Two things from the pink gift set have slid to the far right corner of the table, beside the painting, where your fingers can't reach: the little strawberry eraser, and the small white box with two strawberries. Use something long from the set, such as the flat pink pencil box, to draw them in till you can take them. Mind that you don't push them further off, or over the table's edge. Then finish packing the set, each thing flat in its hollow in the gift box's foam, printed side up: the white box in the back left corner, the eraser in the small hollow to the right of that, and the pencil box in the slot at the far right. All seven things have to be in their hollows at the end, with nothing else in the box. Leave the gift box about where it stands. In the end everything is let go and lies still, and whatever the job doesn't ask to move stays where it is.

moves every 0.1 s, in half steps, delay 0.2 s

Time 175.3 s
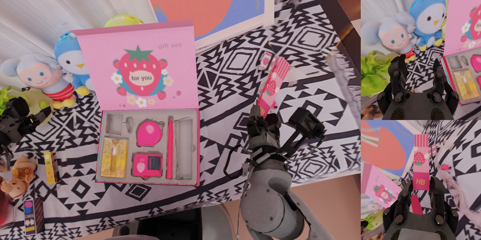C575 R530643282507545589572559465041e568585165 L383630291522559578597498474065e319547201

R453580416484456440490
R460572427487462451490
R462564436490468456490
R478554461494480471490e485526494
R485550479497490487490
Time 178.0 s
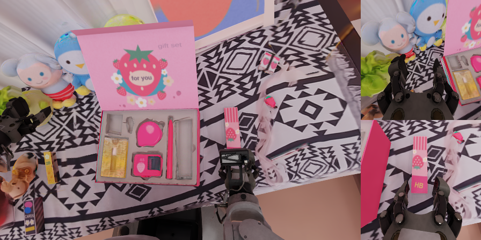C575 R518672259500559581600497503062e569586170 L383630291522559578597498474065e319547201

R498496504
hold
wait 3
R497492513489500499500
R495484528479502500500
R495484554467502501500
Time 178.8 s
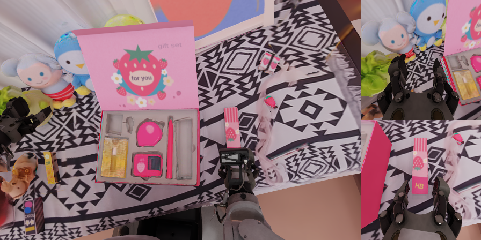C575 R518672260499561580600497503062e569586172 L383630291522559578597498474065e319547201

R496496566457502502500
R498492575463502500500
R495494569469502500500e476538562
R494506549483500501500e473534533
R495514535
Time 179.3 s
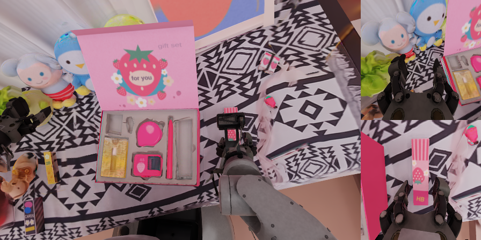C575 R517672270501584554600498502062e570589185 L383630291522559578597498474065e319547201

R498518507498500501460
R498508501500500500460
R499502498500500500460
R500502497500500500461
R500502497500500500461
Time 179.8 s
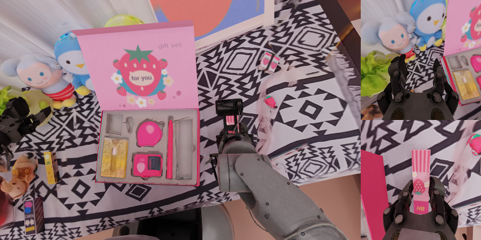C575 R517673276500586551600499502040e566593189 L383630291522559578597498474065e319547201

R500504497497500500461
R500502497
hold
hold
hold
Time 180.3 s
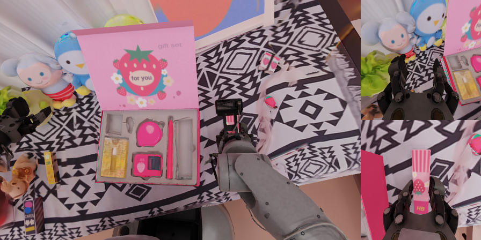C575 R517673276500586550600498503040e566593189 L383630291522559578597498474065e319547201

R499478498
R500454500499498498490
R497418505502494499490
R495394509504492499490
R459408498506496500490e501498504
R425432485e476532512
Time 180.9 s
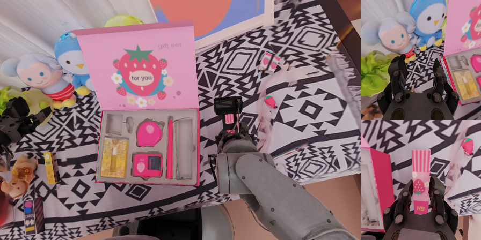C575 R516663275499588548600498505040e568591190 L383630291522559578597498474065e319547201

R386470470
R378492472503502503490
R379504471e415580511
R383504473502500506490e398588484
R409506472498504507490
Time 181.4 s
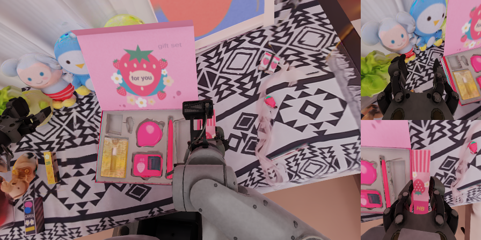C575 R496653269502586551600496503040e561597194 L383630291522559578597498474065e319547201

R428506477497504505490
R462500492e461524488
R483500496e483510489
hold
hold
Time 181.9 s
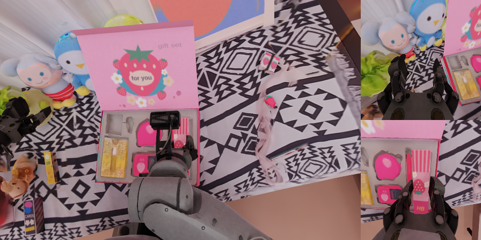C575 R479654264501586550600499501040e545610192 L383630291522559578597498474065e319547201

R503498503
R503498503
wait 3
R502512499
R502526496
R502530493e477512454
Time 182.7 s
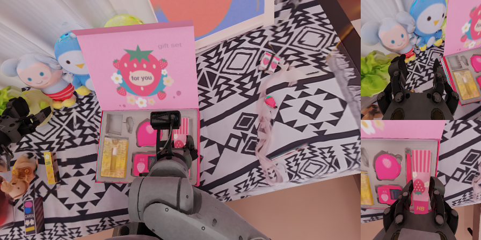C575 R479654265501586551600499501040e544611191 L383630291522559578597498474065e319547201

R502526496e468516449
R498522494
R499520496
R499512498e482506476
R499504498e485506479
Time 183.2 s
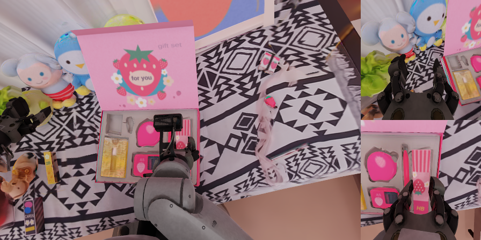C575 R480660264501586551600498501040e540613184 L383630291522559578597498474065e319547201

R497502497
hold
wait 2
R500500500501498502514
R500500500501498502509
R502500499500500500507
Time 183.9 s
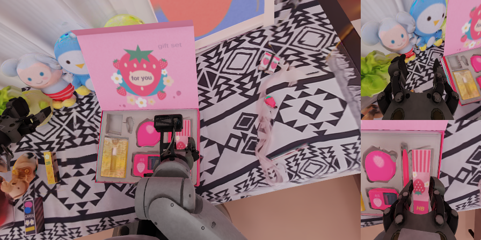C575 R480661264500586551600499501040e538613182 L383630291522559578597498474065e319547201

hold
hold
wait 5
R500476500504500499500
R498452501509500498500
R528446524511486501511e516490476
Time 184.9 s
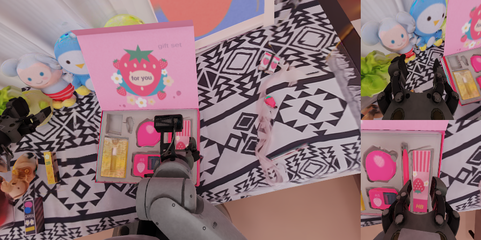C575 R480660264500586551600499502049e539613181 L383630291522559578597498474065e319547201

R560452544514474504511e548474470
R598474561511476501516
R613494570509476498510
R616502583505494496512
R613506585499510496507
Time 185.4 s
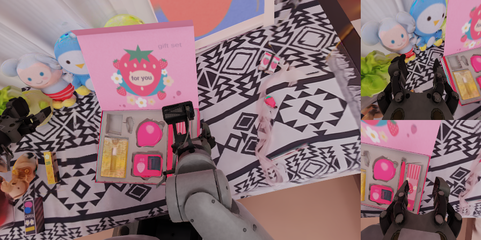C575 R490650274487580558598502520065e547609179 L383630291522559578597498474065e319547201

R598502595496522498508
R595502598493532498505
R588500601493538501500e463520578
R583502602493540501500e460514586
R580502602493542501500
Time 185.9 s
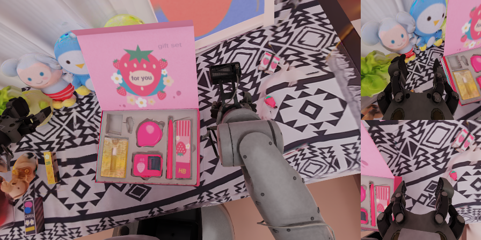C575 R516652295497583556600500506077e551606190 L383630291522559578597498474065e319547201

R581502599493542501500
R579504598491538502500
R575508596491536502500
R567524583491528502500
R555540569490518503500
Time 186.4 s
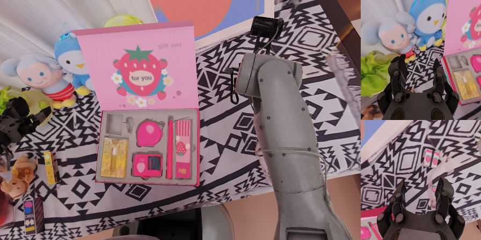C575 R538654319516587547595499470078e542606213 L383630291522559578597498474065e319547201

R537544544490508503500
R522536529493504504500
R509522514
R501506504
hold
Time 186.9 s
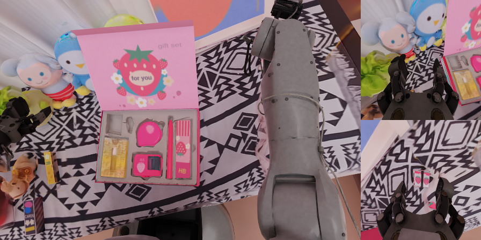C575 R549663332519590539591498459078e536598230 L383630291522559578597498474065e319547201

hold
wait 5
R497518497
R497534497
R498540494
R499538493
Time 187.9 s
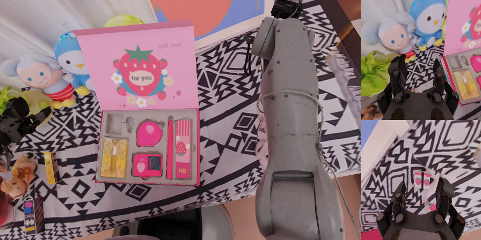C575 R549665333519590539591498459078e535598231 L383630291522559578597498474065e319547201

R499532496
R499530496
R499516498500500500460
R498504501500500500460
R500500503500500500460
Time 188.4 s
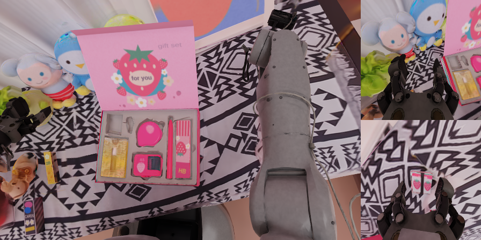C575 R548673332519590538591498459072e532598232 L383630291522559578597498474065e319547201

R500500500500500500460
R500500500502500499460
R500500500502500499460
hold
hold
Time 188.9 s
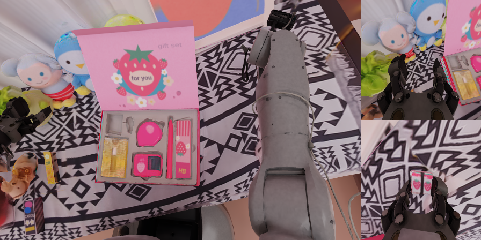C575 R548673332519590539591498460052e532598232 L383630291522559578597498474065e319547201

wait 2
R500476500
R498452501
R491420495502498499490
R484402484502496499490
R459422454504486499490
R437450428506480500490
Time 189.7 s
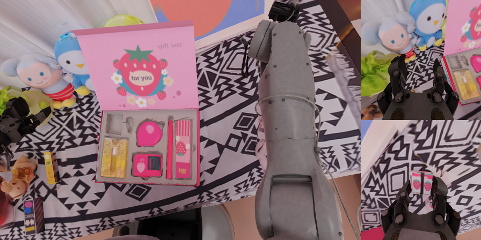C575 R546662330519591538591498460052e536600228 L383630291522559578597498474065e319547201

R420486405504476502490
R419496403506476500490
R419502401504478502490
R418502402504476502490
R418500402504476502490
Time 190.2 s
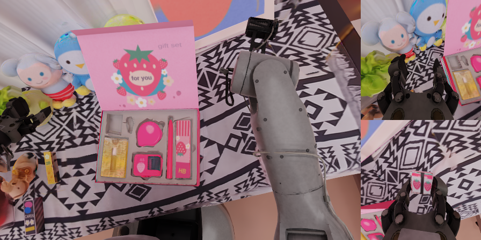C575 R530652312511588546597501476052e543606210 L383630291522559578597498474065e319547201

R416500400504478502490e532496426
R412500407504478502490e527494438
R410502411503478500490
R395502431501482502490
R384502446501486502490
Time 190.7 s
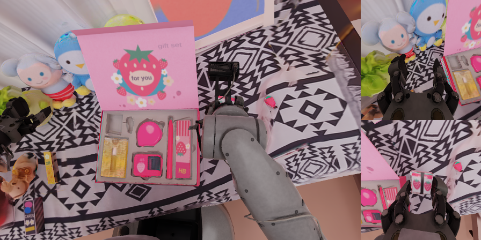C575 R508651289500586551600503495052e548608193 L383630291522559578597498474065e319547201

R372500472500492503490
R369500493500494503490
R365498507
R364500509e378534526
R364500509500500503490e361528515
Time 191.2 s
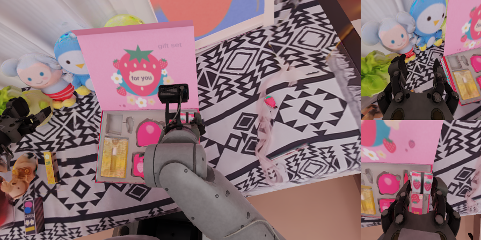C575 R480652280497586551600502502052e537613194 L383630291522559578597498474065e319547201

R359502503497500505490
R362502503
R367498510498500501490e366492505
R371498509e359484490
R365502498494500505490
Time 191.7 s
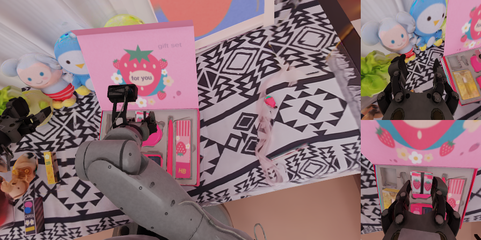C575 R449653283497585552600502502052e509617201 L383630291522559578597498474065e319547201

R421502499e446482519 Le500498500
R444496502
R471498506e490492522 Le500498500
R483496501e505496522 Le500498500
R473498505
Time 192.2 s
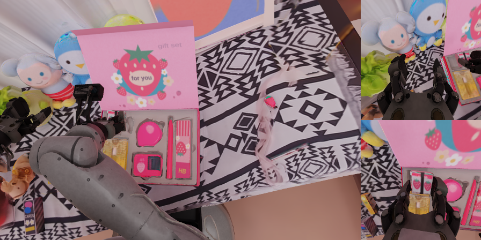C575 R427653284496587550600503502052e489613203 L383630290522559577597498474065e319547201

R475500505
R482496500
R497498503
hold
hold
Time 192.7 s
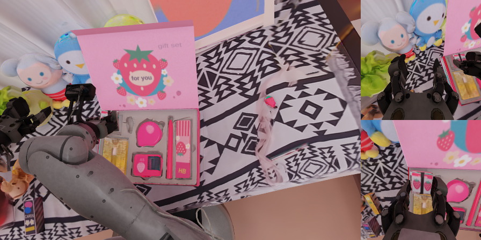C575 R423653284496586550600503502052e487612206 L383630291522559577597498474065e319547201

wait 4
R500516497493500498490
R500530494486498496490
R502522496490498498490e494496508 Le500498500
R500516500496500498490e492498496
R500520500497500500490
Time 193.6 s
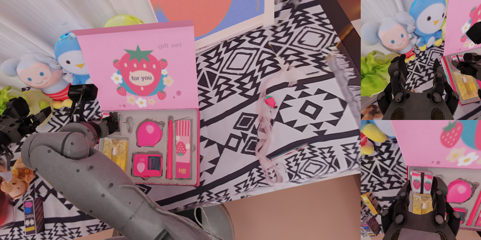C575 R423657283497589545600502503052e486611207 L383630291522559577597498474065e319547201

R500524497
R502516496e505500506 Le500498500
R502514496
R503508500
R502506499
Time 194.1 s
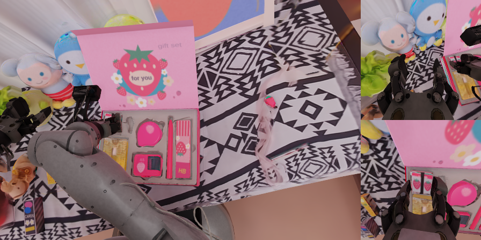C575 R423660283497590544600502503052e485611207 L383630291522559577597498474065e319547201

hold
hold
hold
hold
R502500499499500498514
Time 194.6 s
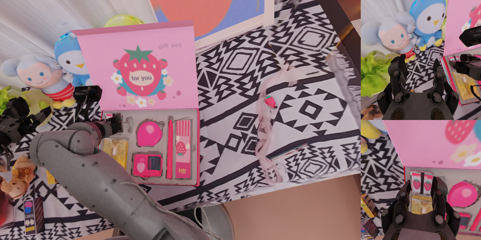C575 R423661284497590544600502503052e486611207 L383630291522559578597498474065e319547201

R500500500499500498508
R501500502500500500506
R500498500
hold
hold
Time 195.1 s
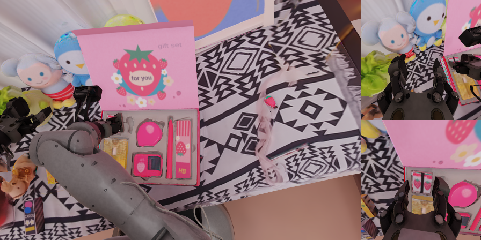C575 R423661284497590544600502503060e485611208 L383630291522559578597498474065e319547201

hold
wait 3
R498476501506500500500
R498454501512500498500
R536448499514494501500
R577454495514488501500e556532445
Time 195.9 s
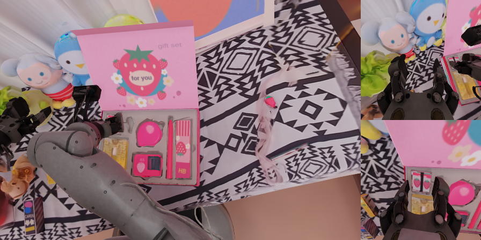C575 R423658284498589546600501503060e487611206 L383630291522559577597498474065e319547201

R617478496512486498500e575536427
R625500484504486502500
R634504489504486502500
R637502492507484499500
R638500494506484498500e603500442
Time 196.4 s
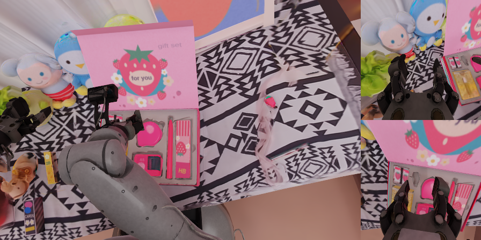C575 R445651282490584553599502516060e503617196 L383630291522559577597498474065e319547201

R639502491506484498500e599490441
R637502492507486499500
R639502491506484498500
R641502500503482495500
R641504507503480495500
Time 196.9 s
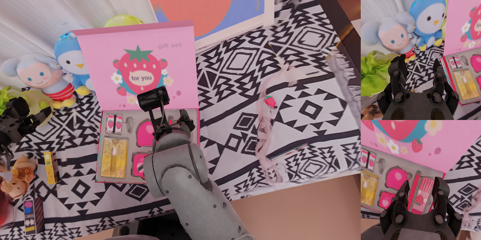C575 R477650280480581555595501532060e530616183 L383630291522559578597498474065e319547201

R637508523500476494500
R636514535496474493500
R633512556495472491500
R629512567494468490500
R623512572492468491500
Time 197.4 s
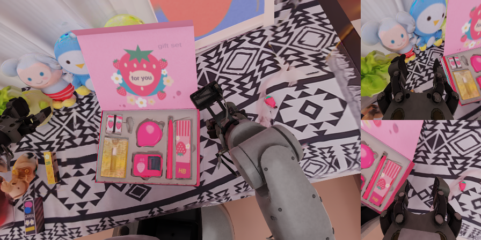C575 R509653284469582548584500555060e552606181 L383630291522559578597498474065e319547201

R619512570492470491500
R603528557492480491500
R590542545492488491500
R559546524492494494500
R536538514495500497500
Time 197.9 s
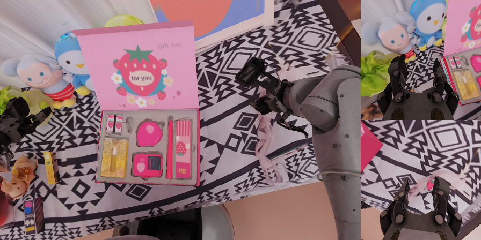C575 R537659298465588532566498575060e560598200 L383630291522559578597498474065e319547201

R512520508e507488515
R501506504e512486505
hold
hold
hold
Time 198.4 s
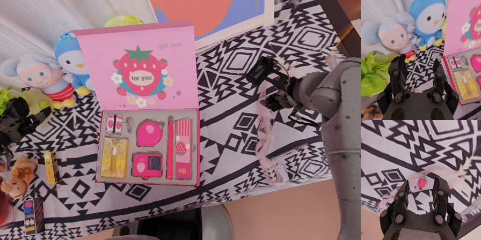C575 R544665301467590529565499576060e560596206 L383630291522559578597498474065e319547201

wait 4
R502516499500504500500
R503532497500508500500
R499542493
R498538494e503496503
R496532495e507490505
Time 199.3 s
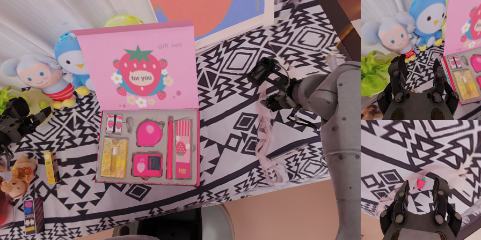C575 R545669301468590531567499574060e559596206 L383630291522559578597498474065e319547201

R505528496
R504516499500500497460
R499506498500500500460
R494500500500500500460
R496502498500500500472
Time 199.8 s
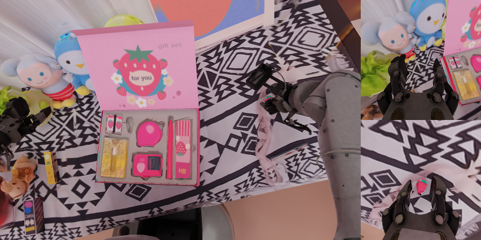C575 R545675301469590531568499573037e559596207 L383630291522559578597498474065e319547201

R496502498500500500478
R499502498500500500478
R499502498500498500478
hold
hold
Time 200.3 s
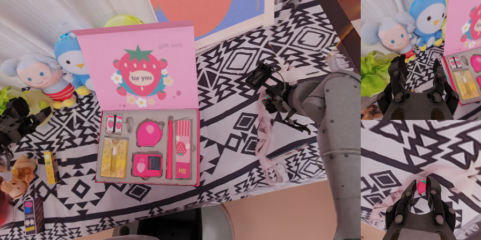C575 R545675301469590531568498573023e559596207 L383630291522559578597498474065e319547201

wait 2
R500474500
R500448500
R494412500502504499490
R485392494503508497490
R445412475507516502490
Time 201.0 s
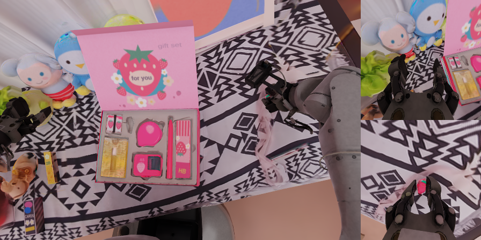C575 R543669300468590530568500573023e561595205 L383630291522559578597498474065e319547201

R413442455508524504490e523492434
R388476435507524505490
R387488433507526505490
R381494436507528505490
R376494442508526506490
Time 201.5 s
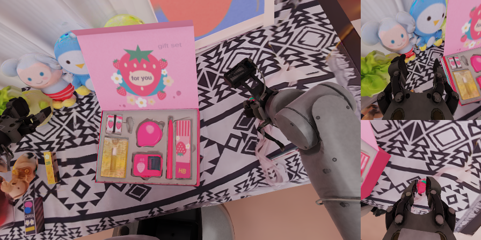C575 R525653292474587541582498557023e565594193 L383630291522559578597498474065e319547201

R365496454505522506490
R361498465502520506490e419566503
R356496487501518507490e405568527
R357496500500516506490
R358494512500512503490
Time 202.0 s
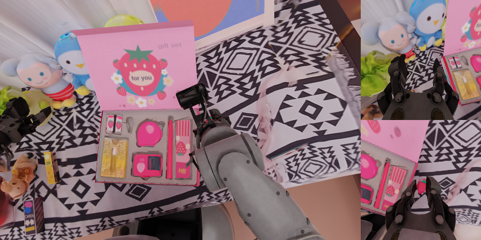C575 R495653281484585550594497534023e552605188 L383630291522559578597498474065e319547201

R358496515500510503490
R361496518498512501490
R359498516497512503490
R362496516500512503490
R370496513498512501490
